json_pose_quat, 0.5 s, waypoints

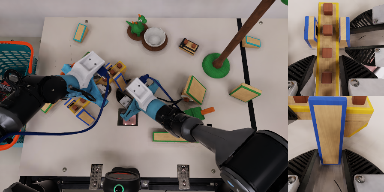R 339 50 23, 57 65 -51, 75 -66 0, 31. L 334 118 78, 37 -33 -87, -67 -74 0, 31. Camera 117 -22 690, 28 1 -96, 1 -100 0
{"right": {"position": [0.339, 0.050, 0.023], "rotation": [0.203, -0.792, -0.360, -0.450], "gripper": 0.031}, "left": {"position": [0.334, 0.118, 0.078], "rotation": [0.091, 0.902, -0.349, 0.238], "gripper": 0.031}}

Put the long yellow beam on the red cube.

{"right": {"position": [0.322, 0.033, 0.035], "rotation": [0.201, -0.795, -0.356, -0.448], "gripper": 0.050}, "left": {"position": [0.335, 0.117, 0.081], "rotation": [0.094, 0.901, -0.346, 0.243], "gripper": 0.000}}
